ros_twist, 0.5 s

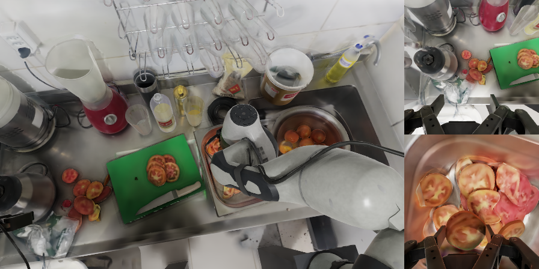R 470 -42 294, 0 1 -100, -92 -40 0, 75. L 313 552 567, 26 -1 -97, 0 -100 1, 88. Camera 222 97 1207, 35 -5 -94, -16 -99 0

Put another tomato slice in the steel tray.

right_twist: {linear: {x: -0.001, y: 0.000, z: -0.001}, angular: {x: 0.00, y: 0.00, z: 0.00}}
right_gripper: {position: 0.074}
left_twist: {linear: {x: 0.000, y: 0.000, z: 0.000}, angular: {x: 0.00, y: 0.00, z: 0.00}}
left_gripper: {position: 0.087}
